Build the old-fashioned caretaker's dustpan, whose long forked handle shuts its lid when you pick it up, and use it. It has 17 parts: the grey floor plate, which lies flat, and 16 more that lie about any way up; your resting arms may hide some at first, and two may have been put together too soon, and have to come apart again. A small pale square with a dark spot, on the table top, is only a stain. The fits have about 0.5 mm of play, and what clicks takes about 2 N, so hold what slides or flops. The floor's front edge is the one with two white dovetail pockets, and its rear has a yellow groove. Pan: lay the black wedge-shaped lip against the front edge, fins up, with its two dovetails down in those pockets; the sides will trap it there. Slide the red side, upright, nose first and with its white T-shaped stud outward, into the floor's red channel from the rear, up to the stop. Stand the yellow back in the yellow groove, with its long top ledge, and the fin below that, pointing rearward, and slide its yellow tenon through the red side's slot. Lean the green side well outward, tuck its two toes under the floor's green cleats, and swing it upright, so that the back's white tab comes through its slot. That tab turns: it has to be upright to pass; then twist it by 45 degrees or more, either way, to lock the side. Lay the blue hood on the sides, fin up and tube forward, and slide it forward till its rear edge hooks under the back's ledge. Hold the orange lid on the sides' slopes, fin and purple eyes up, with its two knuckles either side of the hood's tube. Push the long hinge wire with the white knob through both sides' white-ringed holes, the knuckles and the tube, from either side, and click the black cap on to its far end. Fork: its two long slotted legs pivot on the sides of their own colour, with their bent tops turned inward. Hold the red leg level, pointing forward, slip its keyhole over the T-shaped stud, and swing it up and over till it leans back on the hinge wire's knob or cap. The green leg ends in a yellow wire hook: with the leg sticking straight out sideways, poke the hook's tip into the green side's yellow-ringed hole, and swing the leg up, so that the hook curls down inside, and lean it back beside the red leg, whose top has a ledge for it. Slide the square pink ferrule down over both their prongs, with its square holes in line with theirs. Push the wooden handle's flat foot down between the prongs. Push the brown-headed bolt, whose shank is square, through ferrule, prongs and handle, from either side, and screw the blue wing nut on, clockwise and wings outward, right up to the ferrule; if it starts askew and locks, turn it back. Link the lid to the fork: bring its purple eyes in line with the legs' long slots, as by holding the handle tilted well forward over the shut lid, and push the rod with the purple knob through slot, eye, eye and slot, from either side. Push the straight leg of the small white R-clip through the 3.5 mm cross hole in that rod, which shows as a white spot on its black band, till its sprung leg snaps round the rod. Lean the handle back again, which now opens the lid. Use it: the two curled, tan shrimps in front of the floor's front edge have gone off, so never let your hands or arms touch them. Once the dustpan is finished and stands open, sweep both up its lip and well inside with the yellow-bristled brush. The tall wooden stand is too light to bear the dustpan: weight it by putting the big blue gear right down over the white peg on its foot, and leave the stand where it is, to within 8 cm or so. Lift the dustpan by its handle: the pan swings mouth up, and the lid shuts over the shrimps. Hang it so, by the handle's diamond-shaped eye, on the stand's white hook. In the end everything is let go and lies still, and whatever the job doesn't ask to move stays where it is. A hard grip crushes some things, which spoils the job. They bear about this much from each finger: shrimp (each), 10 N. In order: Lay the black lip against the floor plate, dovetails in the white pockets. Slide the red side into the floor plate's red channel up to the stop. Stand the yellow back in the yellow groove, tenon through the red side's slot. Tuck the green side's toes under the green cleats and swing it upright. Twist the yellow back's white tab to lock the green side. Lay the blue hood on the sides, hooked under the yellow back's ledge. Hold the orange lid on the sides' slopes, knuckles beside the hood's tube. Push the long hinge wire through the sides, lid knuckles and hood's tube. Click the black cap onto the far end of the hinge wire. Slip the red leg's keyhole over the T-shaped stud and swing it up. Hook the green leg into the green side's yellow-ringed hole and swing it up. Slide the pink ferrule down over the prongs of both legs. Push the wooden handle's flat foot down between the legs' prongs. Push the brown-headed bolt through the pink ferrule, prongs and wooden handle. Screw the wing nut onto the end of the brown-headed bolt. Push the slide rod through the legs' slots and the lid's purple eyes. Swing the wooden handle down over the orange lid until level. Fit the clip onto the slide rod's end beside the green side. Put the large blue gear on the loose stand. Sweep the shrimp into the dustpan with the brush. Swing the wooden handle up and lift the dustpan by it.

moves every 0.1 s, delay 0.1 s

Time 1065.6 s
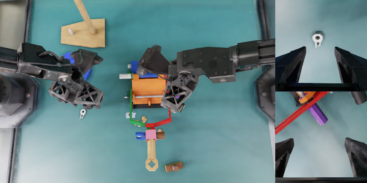C577 R528670289509599493553501585070 L446681283497597477597497476037

L494516493
L493514494
L494512494
L494510495
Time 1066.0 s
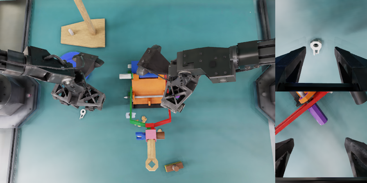C577 R528670289509599493553501585070 L446686282497597476597497477037

L494509495
L493509495
L493509495
L493509495
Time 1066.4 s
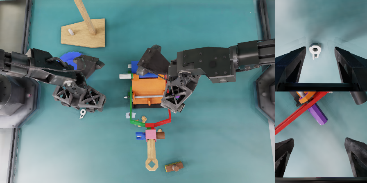C577 R528670289509599493553501585070 L446689281497597476597497478037

L493506496
L494504496
L493503496
L494503496
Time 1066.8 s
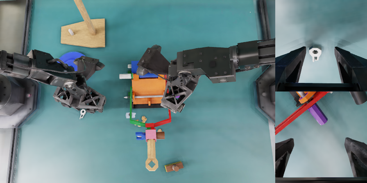C577 R528670289509599493553501585070 L446690281497597476597497478037

L494503497
L493502497
L495502498
L497501498
hold
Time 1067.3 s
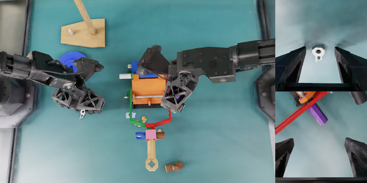C577 R528670289509599493553501585070 L444691280496597476597498476037

hold
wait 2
L501499500499500500464
L500500500500500500464
L501499501500500499478
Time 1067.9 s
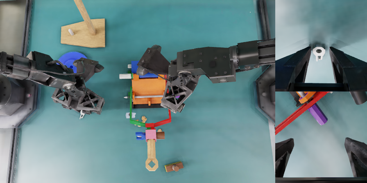C577 R528670289509599493553501585070 L444691280496597476597498476020

L501500501500500500485
L500500501500500500485
L500500501500500500485
L501494501
L501489501
L502483501501500499490
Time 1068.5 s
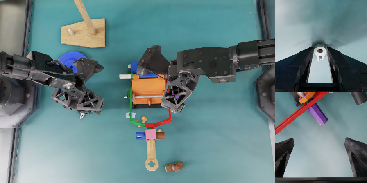C577 R528670289509599493553501585070 L443690280495597476597499475016

L505479502
L506484502
L506491501
L506495500
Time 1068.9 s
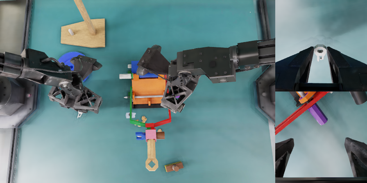C577 R528670289509599493553501585070 L443686280495597476597499475016

L506496501
L505496501
L505496500
L504497500
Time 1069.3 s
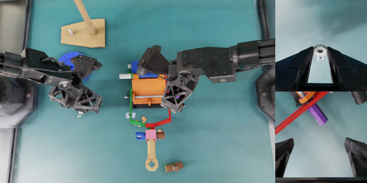C577 R528670289509599493553501585070 L444685280495597476597499475016

L502499500
hold
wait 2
R492490501495503500500 L508491499501504494490
R485481503490506500500 L515482498501508489490
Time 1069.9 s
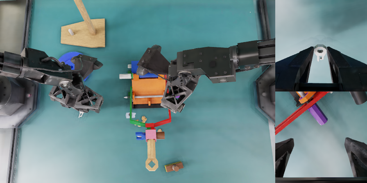C577 R527669288509599492553502585070 L445684280497597477597497475016

R476480507485509500500 L521479498502511485490
R472486510483511500500 L523482499503513483490
R469492512481511501500 L524488500505513482490
R468494512480510502500 L524492500505513482490
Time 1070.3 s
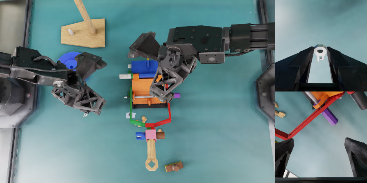C577 R520662290506597475563516576070 L452678280511597479591481463016

R468496515480509504500 L523495500506513483490
R467498517480509505500 L521497501506513483490
R467498520480509506500 L520498501507513483490
R468499522480509507500 L518499502508512484490
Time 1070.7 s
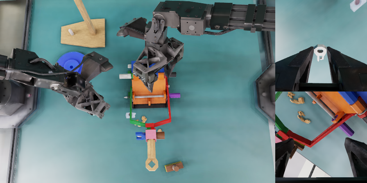C577 R509660296497588453570536562070 L461676281529594482578466448016

R468501525481510509500 L518498502508512484490
R468503527481510510500 L517498502509512484490
R469510525483510510500 L517498502510511484490
R470515524484509510500 L516498502511511484490
